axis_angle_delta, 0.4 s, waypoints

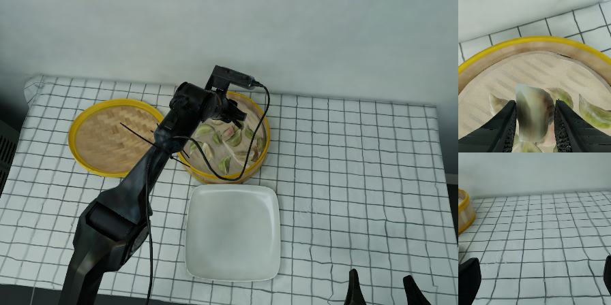R 180 -288 155, 96 1 -26, 0 -100 -6, 99. L 557 50 115, 47 -18 -86, -34 -94 1, 28. Camera 169 0 773, 38 4 -93, 9 -100 -1

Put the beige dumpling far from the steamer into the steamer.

right position: 0.0 0.0 0.0
left position: 2.9 -0.1 -2.9; rotation: 0.03 -0.68 -0.73 3.8; gripper: 2.3
